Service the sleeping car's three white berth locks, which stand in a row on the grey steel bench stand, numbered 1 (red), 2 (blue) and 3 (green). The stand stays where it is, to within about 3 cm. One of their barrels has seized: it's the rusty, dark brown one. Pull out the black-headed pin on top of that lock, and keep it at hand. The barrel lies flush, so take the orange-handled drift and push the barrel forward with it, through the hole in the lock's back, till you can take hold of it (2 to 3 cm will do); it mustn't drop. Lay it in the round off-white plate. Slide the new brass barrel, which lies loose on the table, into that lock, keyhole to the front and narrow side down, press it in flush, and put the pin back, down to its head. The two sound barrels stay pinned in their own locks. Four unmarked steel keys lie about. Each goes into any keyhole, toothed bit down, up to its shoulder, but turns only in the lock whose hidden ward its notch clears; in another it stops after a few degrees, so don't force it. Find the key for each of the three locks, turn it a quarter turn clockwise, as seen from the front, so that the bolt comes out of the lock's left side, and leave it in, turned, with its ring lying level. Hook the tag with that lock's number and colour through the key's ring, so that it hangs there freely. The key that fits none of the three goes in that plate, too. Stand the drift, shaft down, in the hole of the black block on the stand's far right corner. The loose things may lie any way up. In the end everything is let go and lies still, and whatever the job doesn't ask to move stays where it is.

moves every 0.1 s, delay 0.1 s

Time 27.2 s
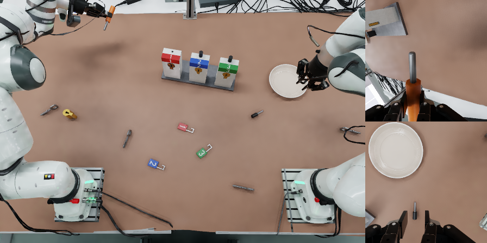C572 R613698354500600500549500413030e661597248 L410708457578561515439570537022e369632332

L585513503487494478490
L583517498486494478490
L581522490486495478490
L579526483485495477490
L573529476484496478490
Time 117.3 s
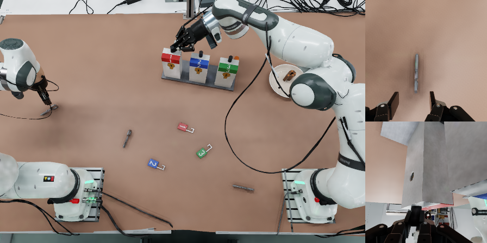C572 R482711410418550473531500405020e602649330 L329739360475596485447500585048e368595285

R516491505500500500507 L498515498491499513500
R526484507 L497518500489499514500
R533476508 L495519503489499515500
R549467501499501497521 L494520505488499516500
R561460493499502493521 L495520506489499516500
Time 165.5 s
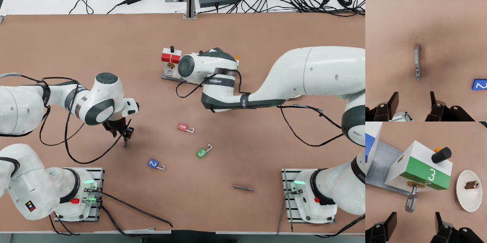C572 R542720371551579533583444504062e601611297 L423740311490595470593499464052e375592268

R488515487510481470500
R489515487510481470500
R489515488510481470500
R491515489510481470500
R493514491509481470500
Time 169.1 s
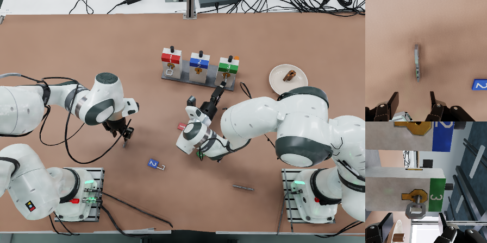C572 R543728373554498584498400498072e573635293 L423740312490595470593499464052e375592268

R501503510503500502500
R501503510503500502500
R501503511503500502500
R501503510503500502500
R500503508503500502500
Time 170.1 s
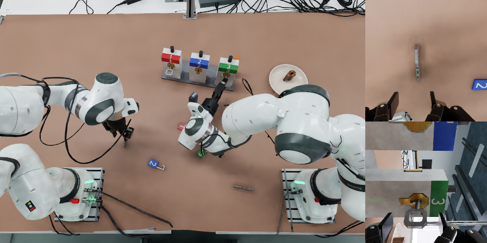C572 R545729378554497584500400497071e573636294 L423740312490595470593499464052e375592268

R497500501501500501460
R497500500501500500460
R498499500500500500461
R499501500500500500465
R499501500500500500465
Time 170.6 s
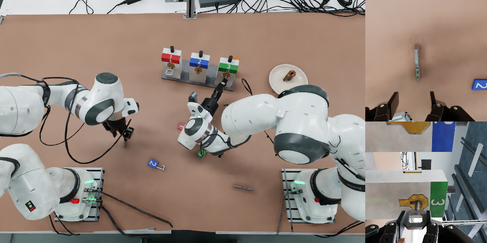C572 R545729378554496584500400495035e573636294 L423740312490595470593499464052e375592268

R499501500500500500465
hold
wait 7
R498501492 L496493507
R496501484 L492486514
R495501476 L485475526
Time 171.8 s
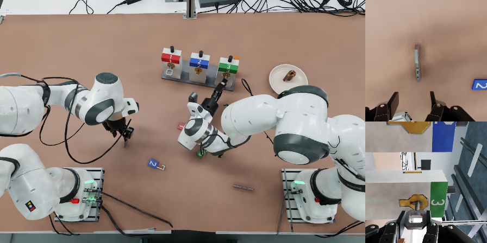C572 R544729378554496584500400495035e572636294 L423739312490595470593499464052e374592268

R494501469 L480465535
R494501464 L475453547
R495501462 L471445554
R488500457 L469441558
R482499452498502500490 L468441560
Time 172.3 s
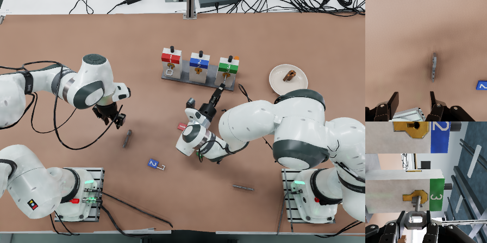C572 R541729370552496585501400495035e571637291 L415727325490595471594499465052e369592265

R462498459498502499490 L470445557
R445495467498503499490 L472450553
R437494483498505498490 L475456548498502501500
R436495495497506497490 L477462544498503501500
R447497509497507496490 L480469539497503502500
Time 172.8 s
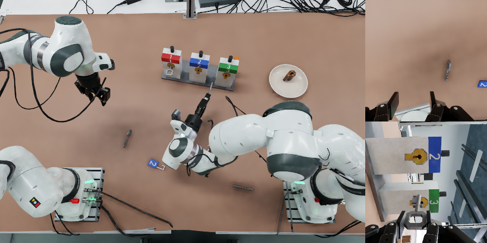C572 R521729359549499587504400497035e565643285 L405707343492596472594498467052e366592264

R456498519497506496490 L482474536497503502500
R475498528498506496490 L486481532497503503500
R489497533499504496490 L488486529496503503500
R499496532500503496490 L492493522496503503500
R504496529499502496490 L494498516496503503500
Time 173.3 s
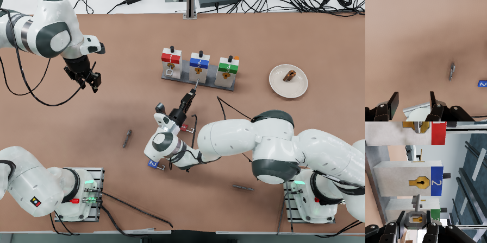C572 R507730366552501585503400499035e561656284 L400697352493596472594497467052e366592265

R505495519498502496490 L496501512497503503500
R504495512498502497490 L497502510497503503500
R503494506498501497490 L497501509497503502500
R502495503498501497490 L497501509497503502500
R503495503498501496490 L498502509497503502500
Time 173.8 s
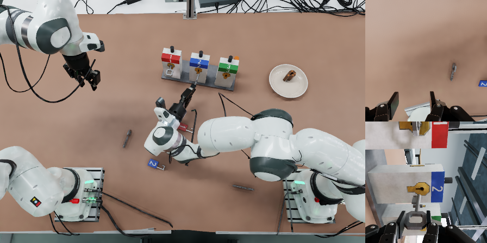C572 R508730372553500585503400498035e561659286 L399697354492596471594497466052e368592267

R503495503498501496490 L498503507498502502500
R504496502499501497490 L499503505
R504496502 L500502502
R504497500
R503498499 L500498498
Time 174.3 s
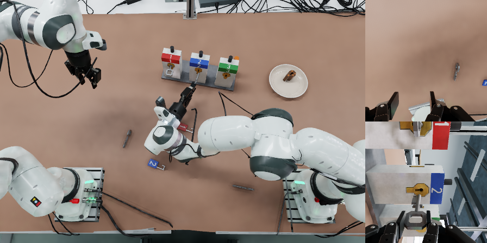C572 R508729373553500585500400499035e561659286 L398698356489595469593499464052e371592271

R501498498 L501497497
R500498498 L501498497
R500498499 L501498497
L501498497
L501498497
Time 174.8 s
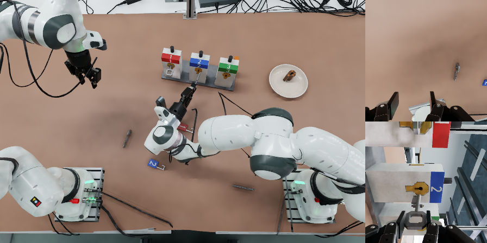C572 R508729372554499584500400499035e561659287 L398698357489595469593499464052e371592271

L501498497
L501499497
L500500497
L500501497
L500502497
L500503497
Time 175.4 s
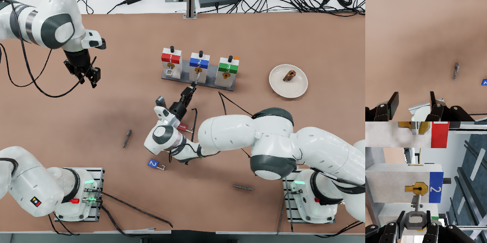C572 R508729373554500584500400499035e561658287 L399697356490595470593499464052e371592270

L500502498
hold
hold
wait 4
R500501500499497500490
R500501500499494500490
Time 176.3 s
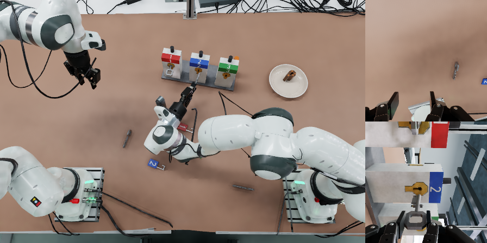C572 R508729373554499584500400499035e561658287 L398697355490595469593498464052e370592270

R499500500499492500490
R499499501499491501490
R499499502500491502490
R500500502500492503490
R501501503500494504490
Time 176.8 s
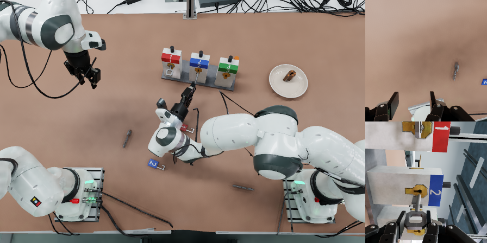C572 R508728372547499588497400501035e562653287 L398697356490595470593498464052e370592270

R501501504500496504490
R501501505501497504490
R500502506501498504490
R499503506501498504490
R499503505501498504490
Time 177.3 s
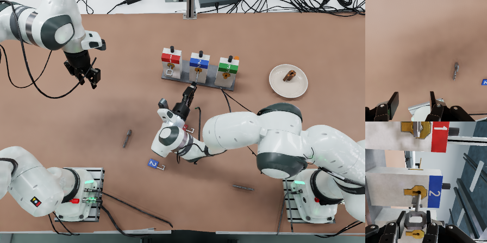C572 R509728374545500589497400501035e563650287 L398697356490595470593498464052e370592270

R498503505501498504490
R498503504501498504490
R498502504500499504490
R498502503500499504490
R498502503500499504490
